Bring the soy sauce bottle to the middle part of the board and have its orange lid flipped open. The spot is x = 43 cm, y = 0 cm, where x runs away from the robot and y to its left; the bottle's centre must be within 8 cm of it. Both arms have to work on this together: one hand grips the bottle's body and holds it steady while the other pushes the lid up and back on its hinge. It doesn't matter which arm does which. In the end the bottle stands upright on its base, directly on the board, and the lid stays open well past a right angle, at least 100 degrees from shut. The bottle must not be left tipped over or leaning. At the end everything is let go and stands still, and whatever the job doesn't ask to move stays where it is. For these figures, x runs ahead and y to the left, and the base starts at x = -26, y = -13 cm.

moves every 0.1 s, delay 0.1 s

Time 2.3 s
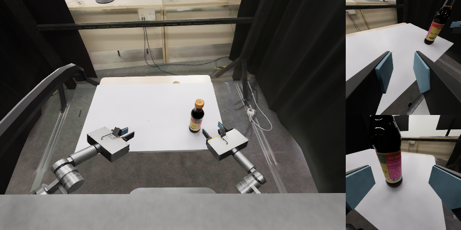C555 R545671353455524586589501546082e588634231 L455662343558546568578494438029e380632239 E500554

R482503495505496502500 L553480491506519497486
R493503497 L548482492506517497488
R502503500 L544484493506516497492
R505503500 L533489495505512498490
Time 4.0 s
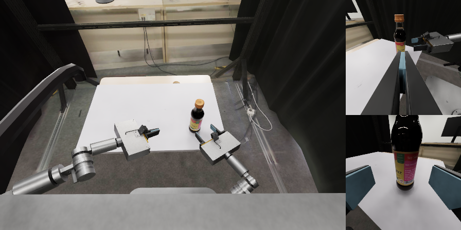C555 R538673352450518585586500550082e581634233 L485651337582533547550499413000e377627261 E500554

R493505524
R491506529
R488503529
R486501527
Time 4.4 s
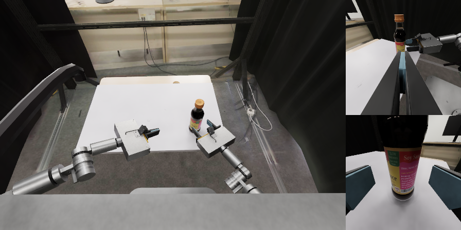C555 R534675361450518585586500551082e578632243 L485651337582533547550499413000e377627261 E500554

R489499520
R492498515
R496500507500500500460e492497508
R499499502500500500460e494499502
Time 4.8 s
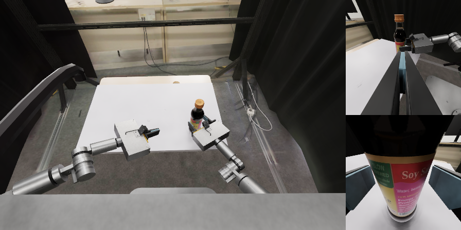C555 R530675369450518585586500551075e575630253 L485651337582533547550499413000e377627261 E500554

R500500501500501500473
R500500501500500500480
R500500500500500500480
R501500500499500501480
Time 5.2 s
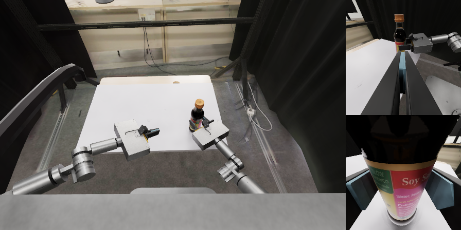C555 R530675369450517585586499550061e573630253 L485651337582533547550499413000e377627261 E500554

R500497500
R500493500
R500488500
R500485500
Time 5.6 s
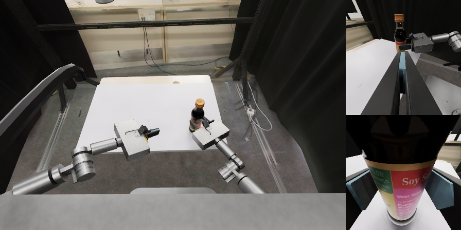C555 R531674369451519585587501550061e574630252 L485651337582533547550499413000e377627261 E500554

R500486500
R500490500
R499494500
R499498500
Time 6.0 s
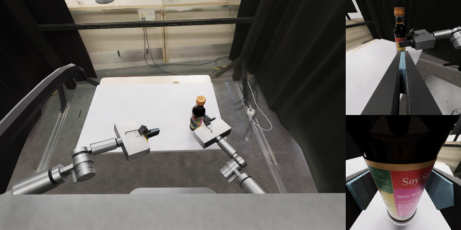C555 R531670369451519585587501550061e575631249 L485651337582533547550499413000e377627261 E500554

hold
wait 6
B505502503
B510503507
B514504510
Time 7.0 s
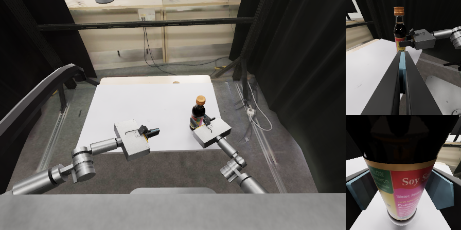C555 R531670369451519585587501550061e575631250 L485651337582533547550499414000e377627261 E500554

B517505512
B518505514
B518505514
B518505514
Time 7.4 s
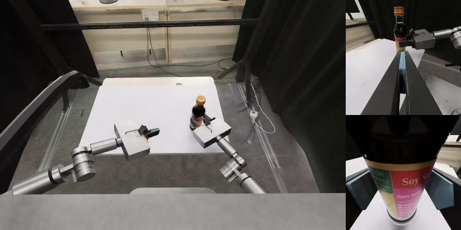C554 R529670370449519584586501551061e575631251 L483651337581533548552499414000e377627259 E500554

B518506514
B518506514
B518506514
B519505514
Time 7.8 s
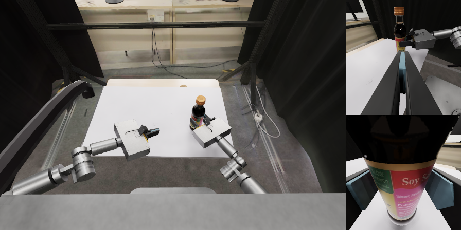C554 R528671371450519584586501551061e574632252 L483652339581533548551499414000e376628261 E500554

B519505514
B519505514
B518506514
B518506514
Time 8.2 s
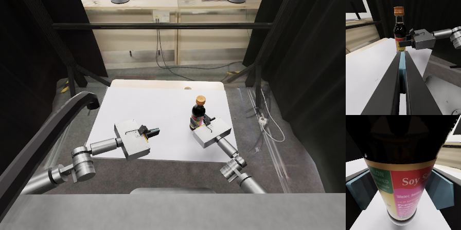C553 R529672374450519585586501550061e574633254 L484652341582533547551499414000e376629265 E500554

B518506514
B518505514
B518505514
B518505514
